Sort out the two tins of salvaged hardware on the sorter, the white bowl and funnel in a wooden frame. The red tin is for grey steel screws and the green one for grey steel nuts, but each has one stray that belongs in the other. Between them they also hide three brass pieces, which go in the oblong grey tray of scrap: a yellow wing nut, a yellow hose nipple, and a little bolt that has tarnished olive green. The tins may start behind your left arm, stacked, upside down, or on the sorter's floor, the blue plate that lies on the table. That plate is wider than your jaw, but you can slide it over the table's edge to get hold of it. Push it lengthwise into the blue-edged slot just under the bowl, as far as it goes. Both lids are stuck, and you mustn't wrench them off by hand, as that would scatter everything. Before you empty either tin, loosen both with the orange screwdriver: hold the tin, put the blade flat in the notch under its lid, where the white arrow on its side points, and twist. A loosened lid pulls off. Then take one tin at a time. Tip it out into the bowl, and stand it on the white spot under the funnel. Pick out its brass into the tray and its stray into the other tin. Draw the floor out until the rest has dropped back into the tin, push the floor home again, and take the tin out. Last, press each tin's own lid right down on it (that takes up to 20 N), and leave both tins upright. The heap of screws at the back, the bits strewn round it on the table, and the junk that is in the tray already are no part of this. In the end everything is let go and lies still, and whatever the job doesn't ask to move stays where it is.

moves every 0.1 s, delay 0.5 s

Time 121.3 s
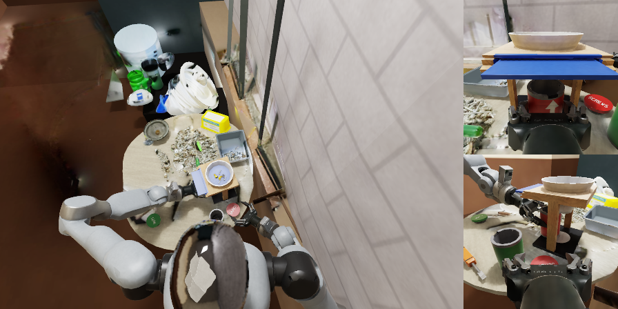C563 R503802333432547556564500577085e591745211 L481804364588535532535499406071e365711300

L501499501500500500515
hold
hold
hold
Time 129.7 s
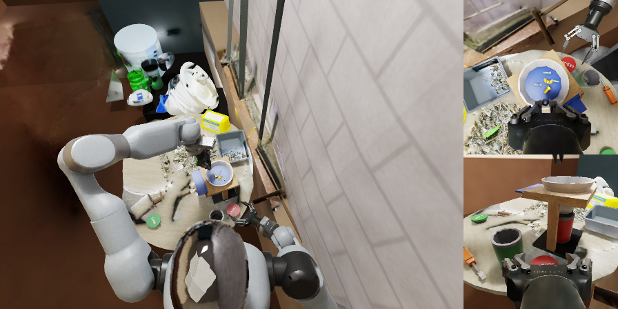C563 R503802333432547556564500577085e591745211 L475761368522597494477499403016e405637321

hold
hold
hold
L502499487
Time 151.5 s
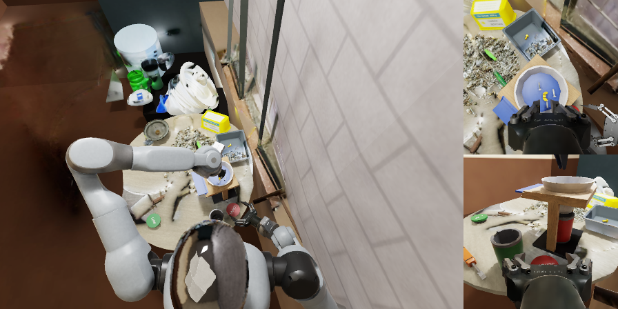C563 R503802333432547556564500577085e591745211 L486764360510597520590500456023e401645325

L501526507
L501522506e499524511
L501519504e497524509
L501516502
L501509502500499499477
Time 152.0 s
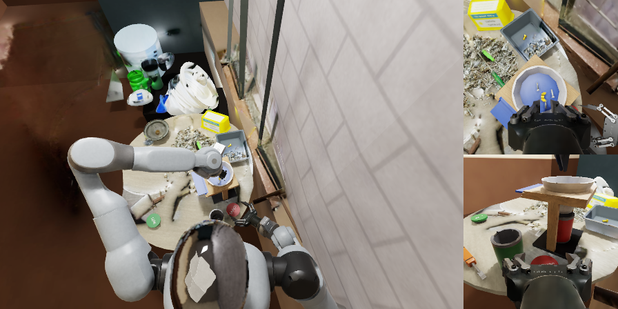C563 R503802333432547556564500577085e591745211 L486766361510597520590500456023e402648327

L501504501500499499477
L501502502500499500488
L500502501500500500492
L498481499500500500492e490497495
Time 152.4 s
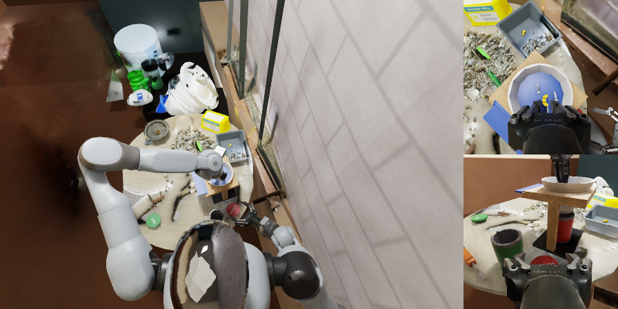C563 R503802333432547556564500577085e591745211 L486775362510598520590500456023e402655330

L496461496500500500492
L494462490
L488475481502500499493
L483483474502500499493e472498483
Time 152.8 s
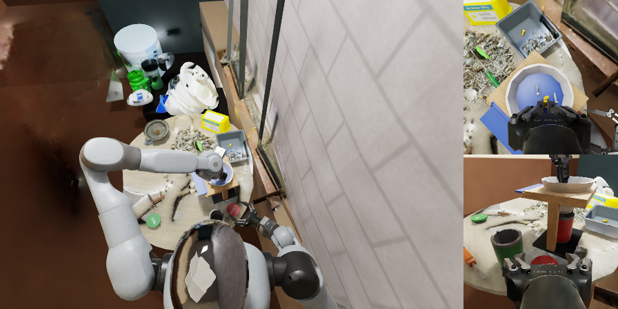C563 R503802333432547556564500577085e591745211 L487777362511597520590499456008e402657331

L484483474e471500482
L492490483
L499496495
hold
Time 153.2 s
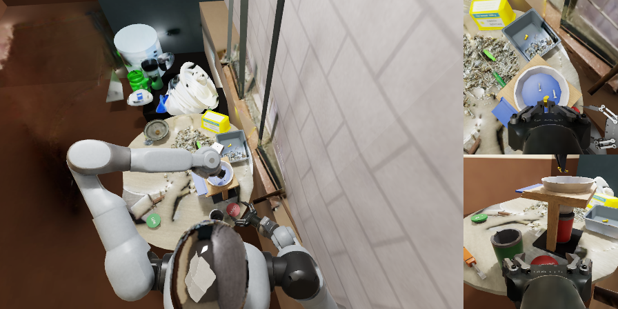C563 R503802333432547556564500577085e591745211 L484765360511597521590500457008e396652326

hold
hold
L504501514502502499493
L507502527503503498493
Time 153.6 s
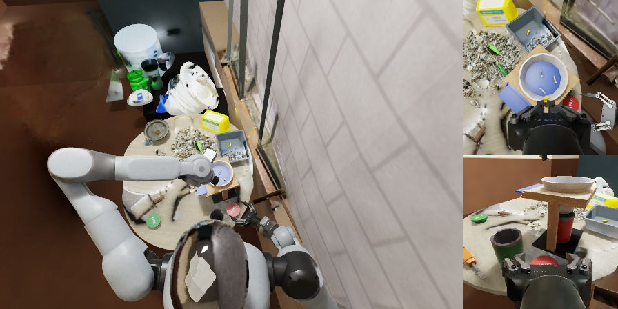C563 R503802333432547556564500577085e591745211 L479760352511597522590500456008e388652321

L507504533502502498493
L508504535502502498493
L508503535502503498493
L508503534502503498493
L508503534502502498493
L508504534502503498493
